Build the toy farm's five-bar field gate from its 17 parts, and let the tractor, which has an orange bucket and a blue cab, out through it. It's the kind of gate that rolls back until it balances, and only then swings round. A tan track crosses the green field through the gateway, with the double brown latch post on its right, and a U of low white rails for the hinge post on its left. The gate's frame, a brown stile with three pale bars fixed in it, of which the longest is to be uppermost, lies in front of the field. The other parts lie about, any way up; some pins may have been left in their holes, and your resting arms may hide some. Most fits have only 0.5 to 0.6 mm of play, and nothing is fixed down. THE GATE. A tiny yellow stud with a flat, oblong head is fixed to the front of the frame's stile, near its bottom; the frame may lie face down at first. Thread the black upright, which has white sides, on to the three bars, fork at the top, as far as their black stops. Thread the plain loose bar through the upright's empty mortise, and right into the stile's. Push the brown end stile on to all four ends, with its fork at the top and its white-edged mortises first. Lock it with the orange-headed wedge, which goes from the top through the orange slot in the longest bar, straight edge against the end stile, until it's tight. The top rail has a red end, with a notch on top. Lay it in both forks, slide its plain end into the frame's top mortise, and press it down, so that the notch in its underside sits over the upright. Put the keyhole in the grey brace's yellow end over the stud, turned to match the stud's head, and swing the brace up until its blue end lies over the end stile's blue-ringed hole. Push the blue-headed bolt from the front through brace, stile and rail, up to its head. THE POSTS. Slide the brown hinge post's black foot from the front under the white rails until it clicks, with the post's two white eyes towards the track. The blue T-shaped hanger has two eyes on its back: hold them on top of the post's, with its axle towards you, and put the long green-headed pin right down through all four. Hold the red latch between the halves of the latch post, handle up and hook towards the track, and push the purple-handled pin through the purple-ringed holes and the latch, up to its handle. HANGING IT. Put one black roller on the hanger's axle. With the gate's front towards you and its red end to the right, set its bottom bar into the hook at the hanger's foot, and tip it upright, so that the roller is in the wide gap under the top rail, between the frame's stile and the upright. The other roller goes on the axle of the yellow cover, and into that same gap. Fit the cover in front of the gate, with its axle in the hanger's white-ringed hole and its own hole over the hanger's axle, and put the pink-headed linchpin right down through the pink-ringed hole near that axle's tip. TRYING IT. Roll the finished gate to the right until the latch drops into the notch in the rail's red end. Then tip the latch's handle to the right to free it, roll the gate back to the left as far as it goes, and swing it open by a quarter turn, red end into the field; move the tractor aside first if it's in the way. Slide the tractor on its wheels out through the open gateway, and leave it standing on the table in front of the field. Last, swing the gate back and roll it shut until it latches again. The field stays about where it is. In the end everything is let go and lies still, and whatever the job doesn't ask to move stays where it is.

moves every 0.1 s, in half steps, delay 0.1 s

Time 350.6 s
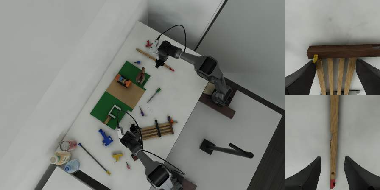C581 R530855356502600500551499586036 L493862242523597507477499597065

R501492506 L507500500
L507500500
L507500500
L507500500
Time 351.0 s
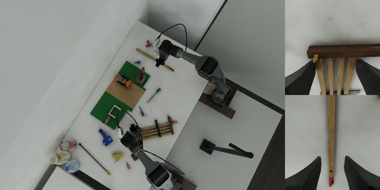C581 R530853357501600501552498586036 L493862242523597507477499597065

L507500500
R492514495500498500500 L507500500
R487526494499496503500 L507500500
R487528494 L507500500
R489536493 L507500500
R491538489 L507500500
R493540488 L507500500
R494534490 L507500500
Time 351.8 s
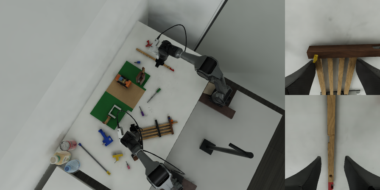C581 R530856358501600502551498586036 L493862242523597507477499597065

R494532490 L507500500
R492532491 L507500500
R494534490 L507500500
R494532490 L507500500
